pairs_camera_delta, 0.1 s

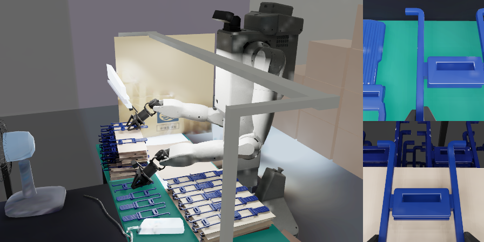R -320 37 2137, -78 62 1, -25 -34 91, 57. L -244 334 1799, -71 70 -4, -36 -31 88, 5. Camera 960, 0 -94 -34

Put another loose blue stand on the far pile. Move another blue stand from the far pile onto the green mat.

R: position x=-4 y=+5 z=+1 rotation rx=+0.2 ry=+0.6 rz=+0.6 grip=-26 | L: position x=-1 y=+4 z=+5 rotation rx=+0.3 ry=+0.2 rz=+0.3 grip=-5
